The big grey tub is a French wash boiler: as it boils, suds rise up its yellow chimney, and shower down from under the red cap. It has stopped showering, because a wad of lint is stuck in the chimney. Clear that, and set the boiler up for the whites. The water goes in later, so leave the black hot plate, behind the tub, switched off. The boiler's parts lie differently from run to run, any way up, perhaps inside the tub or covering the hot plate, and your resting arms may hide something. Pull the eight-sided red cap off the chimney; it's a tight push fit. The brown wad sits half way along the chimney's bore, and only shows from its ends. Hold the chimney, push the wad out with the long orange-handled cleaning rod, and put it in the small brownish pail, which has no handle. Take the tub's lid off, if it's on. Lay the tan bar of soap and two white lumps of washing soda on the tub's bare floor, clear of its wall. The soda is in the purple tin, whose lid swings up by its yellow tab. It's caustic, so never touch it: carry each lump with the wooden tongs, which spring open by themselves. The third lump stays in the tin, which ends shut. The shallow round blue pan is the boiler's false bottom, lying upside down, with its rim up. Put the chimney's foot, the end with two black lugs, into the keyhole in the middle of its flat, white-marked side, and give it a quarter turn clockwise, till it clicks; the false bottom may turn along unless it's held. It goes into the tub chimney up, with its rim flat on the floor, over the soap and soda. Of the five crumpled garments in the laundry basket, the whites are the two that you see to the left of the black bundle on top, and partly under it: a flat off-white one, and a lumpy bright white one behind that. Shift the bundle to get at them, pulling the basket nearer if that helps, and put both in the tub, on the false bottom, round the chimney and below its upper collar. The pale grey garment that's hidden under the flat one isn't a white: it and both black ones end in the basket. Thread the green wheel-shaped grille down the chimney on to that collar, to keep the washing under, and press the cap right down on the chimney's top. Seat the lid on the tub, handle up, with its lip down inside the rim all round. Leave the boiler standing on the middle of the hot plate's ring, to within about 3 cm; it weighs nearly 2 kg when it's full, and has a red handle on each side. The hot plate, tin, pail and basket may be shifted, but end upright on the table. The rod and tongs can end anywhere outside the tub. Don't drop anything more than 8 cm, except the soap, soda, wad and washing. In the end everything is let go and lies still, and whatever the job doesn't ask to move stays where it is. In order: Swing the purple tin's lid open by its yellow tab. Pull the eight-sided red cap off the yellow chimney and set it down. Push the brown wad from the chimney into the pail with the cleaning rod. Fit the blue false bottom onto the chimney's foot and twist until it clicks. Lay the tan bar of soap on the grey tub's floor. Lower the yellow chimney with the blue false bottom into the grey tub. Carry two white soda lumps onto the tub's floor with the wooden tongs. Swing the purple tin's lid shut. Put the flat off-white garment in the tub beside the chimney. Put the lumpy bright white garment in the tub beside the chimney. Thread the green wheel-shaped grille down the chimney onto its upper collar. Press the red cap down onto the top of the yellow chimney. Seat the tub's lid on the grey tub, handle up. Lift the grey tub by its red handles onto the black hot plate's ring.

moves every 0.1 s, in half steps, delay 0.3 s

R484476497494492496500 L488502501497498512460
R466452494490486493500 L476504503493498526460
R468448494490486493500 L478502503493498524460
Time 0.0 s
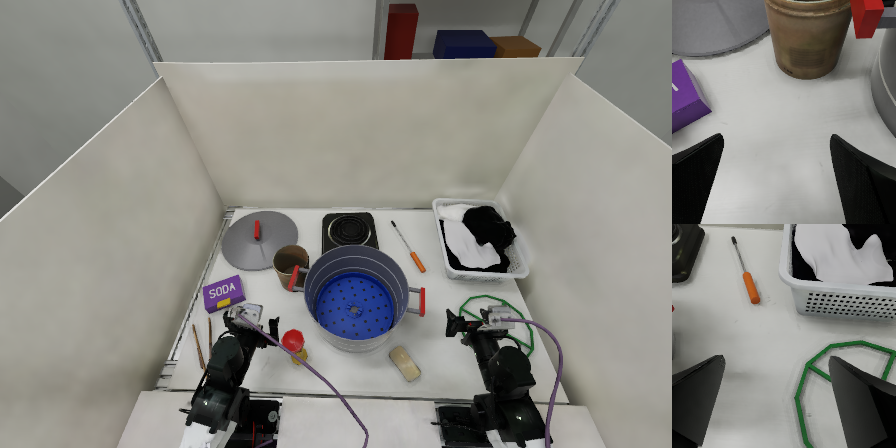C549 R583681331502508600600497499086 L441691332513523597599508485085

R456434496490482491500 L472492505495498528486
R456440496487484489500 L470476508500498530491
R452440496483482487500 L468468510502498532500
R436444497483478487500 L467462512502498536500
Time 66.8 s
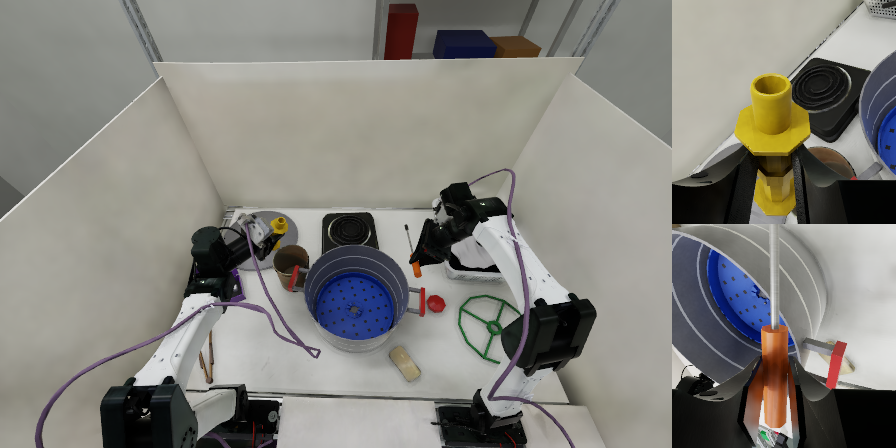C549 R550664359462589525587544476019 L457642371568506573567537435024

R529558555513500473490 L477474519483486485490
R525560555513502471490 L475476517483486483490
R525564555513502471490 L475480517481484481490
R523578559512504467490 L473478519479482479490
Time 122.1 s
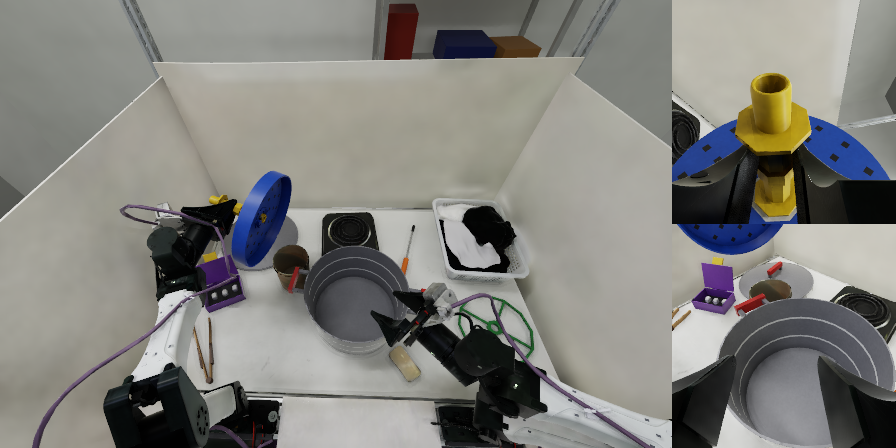C549 R521641317434499575575505566068 L427623378520490597517402486024

R531652470464506460500
R519642473468502462500
R529642471468504462500
R521620479474504467500
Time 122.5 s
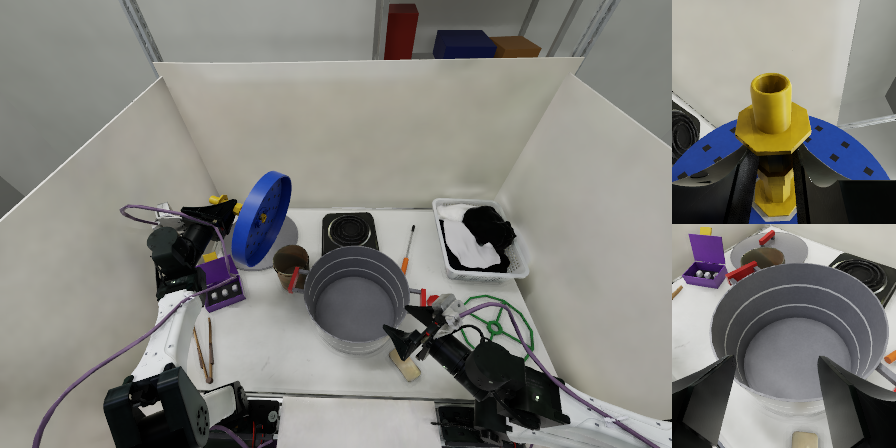C549 R528649312436510576577507563068 L427623378520490597517402486024

R527630471472502465500
R530640468470504463500
R538654464468504462500
R533636470472504465500
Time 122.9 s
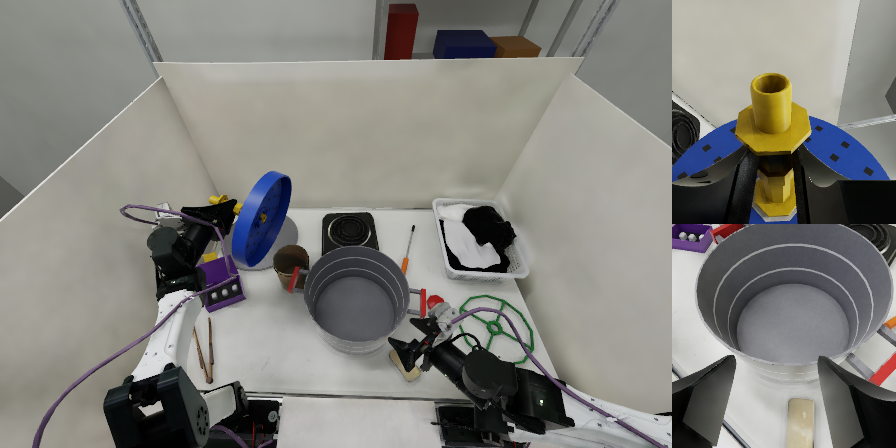C549 R531658309439522576579505561068 L427623378520490597517402486024

R537636472474504463500
R539636470474504463500
R544648466472504461500
R539630470476504465500
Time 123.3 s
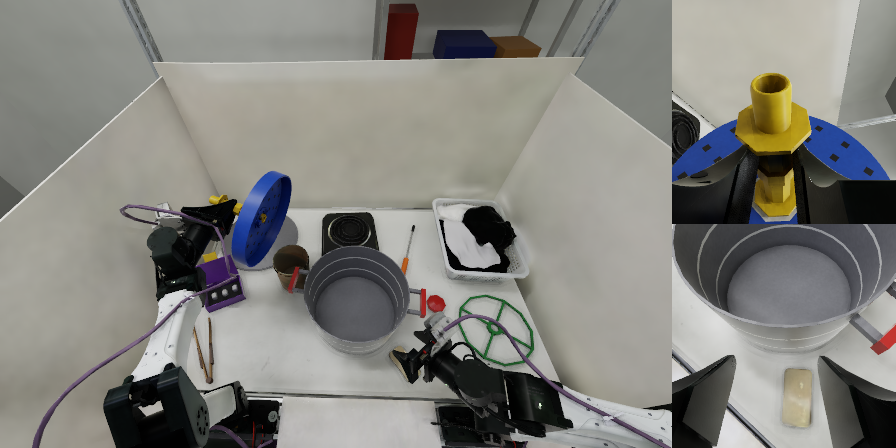C549 R535669305442534574580504560068 L427623378520490597517402486024

R543624474476506465500
R543614476478506467500
R545616476480506467500
R545612476480504467500
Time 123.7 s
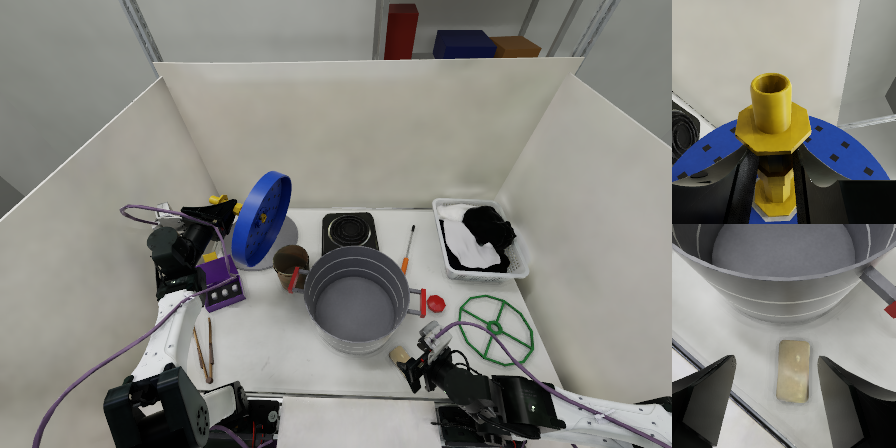C549 R538681302446545571580501560068 L427623378520490597517402486024

R541598478484504471500
R539588482485506473500
R537582482487504475500
R539580486487506475500
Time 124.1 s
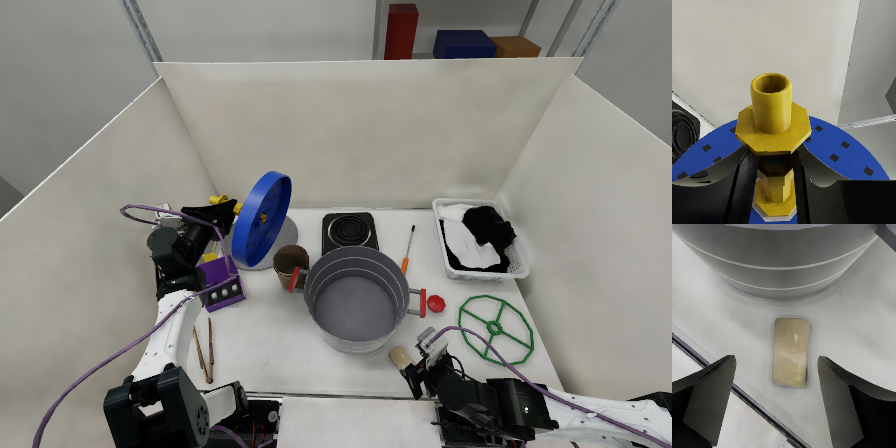C549 R541689300450552569581499559068 L427623378520490597517402487024

R539578486489504473500
R539576486489504473500
R537574486489504475500
R539574486489504475500
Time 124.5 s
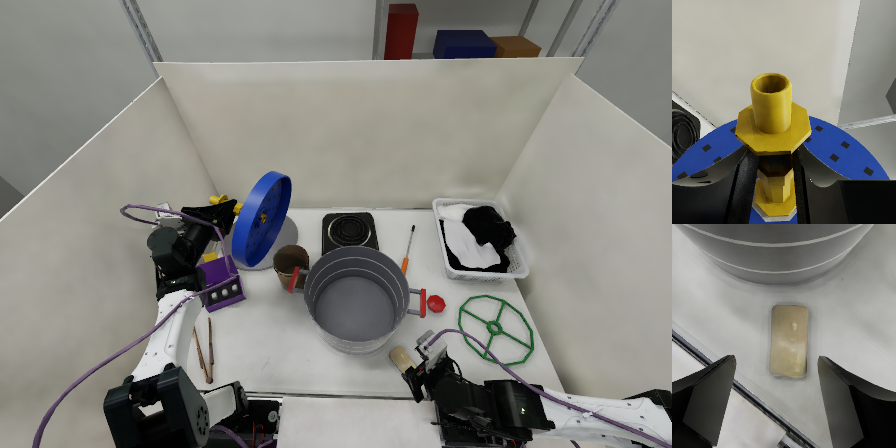C549 R543693298452555568581499558068 L427623378520490597517402487024

R537570488491504474500
R534564490491504476500
R532558490493502476500
R532556492493502476500
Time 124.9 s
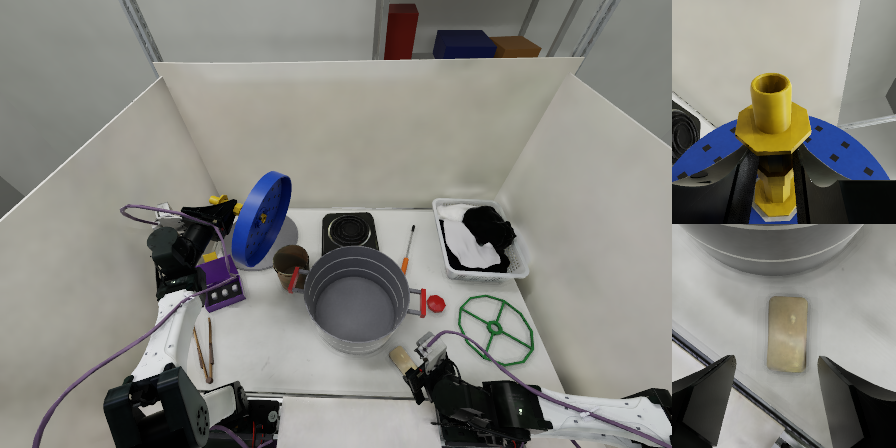C549 R544696298454557568582498558068 L427623378520490597517402487024

R532556492493504476500
R532556492493504476500
R530550492493502478500
R520532495495502486500
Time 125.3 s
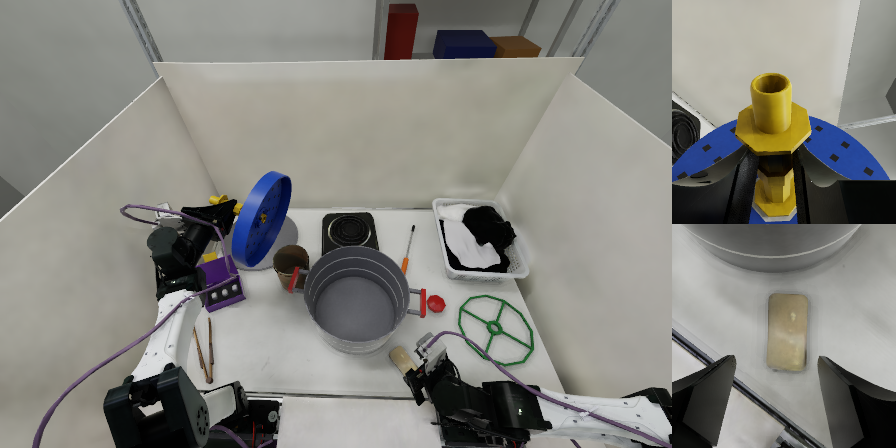C549 R544697297454558567582498558068 L427623378520490597517402487024

R510512497
R500502498
hold
hold
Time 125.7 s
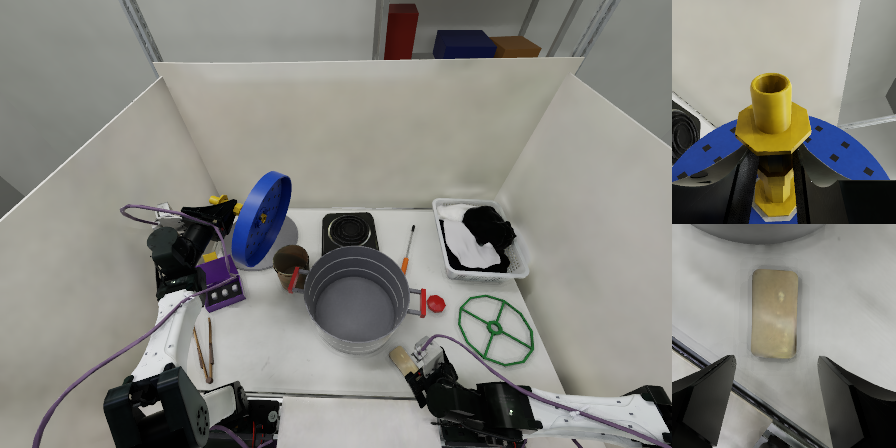C549 R548703297461564566582491557068 L427623378520490597517402487024

hold
R491516510
R481530521500502500500
R479528519
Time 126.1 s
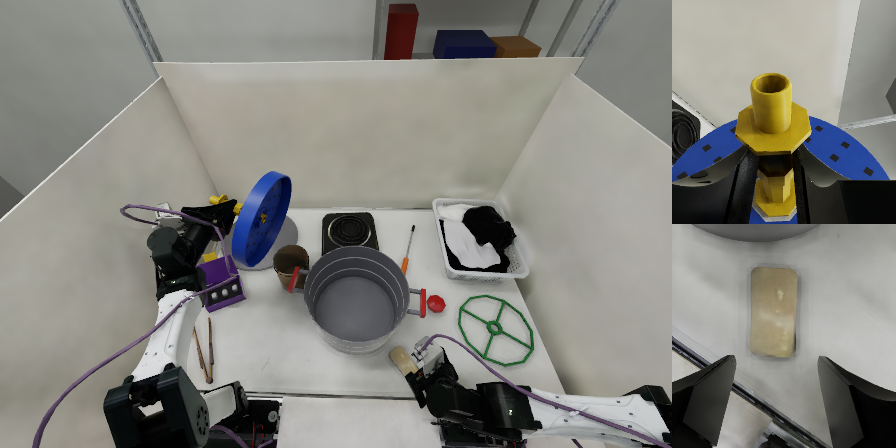C549 R548704297461564566582492556068 L427623378520490597517402487024

R471520522
R459508520501496512500
R459508524503496514500
R463510524503496510500
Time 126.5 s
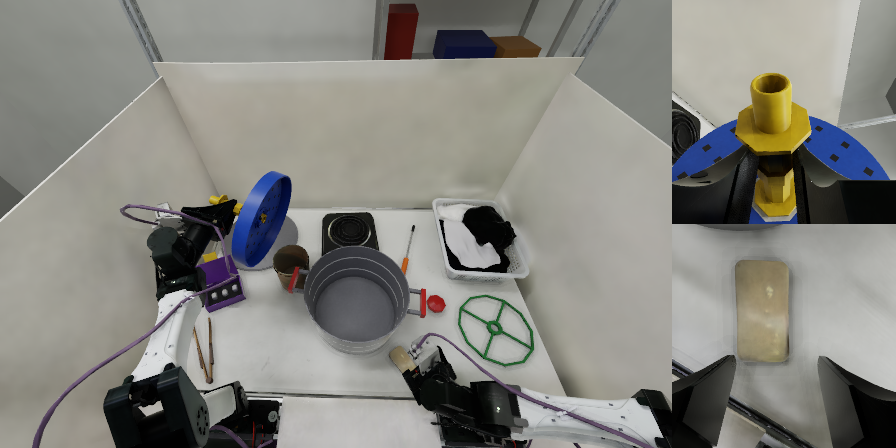C549 R549709299467567567584488554068 L427623378520490597517402487024

R465502516503494510500
R465496516503492512500
R467494516503494514500
R473496515503494512500
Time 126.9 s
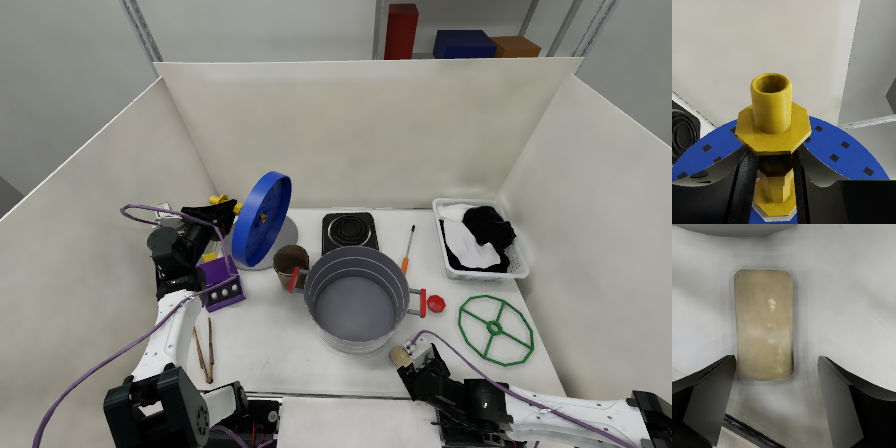C549 R547713301468567567584488553068 L427623378520490597517402487024

R475498513502494508500
R475498513502494508500
R475498515504494508500
R477498515505496510500
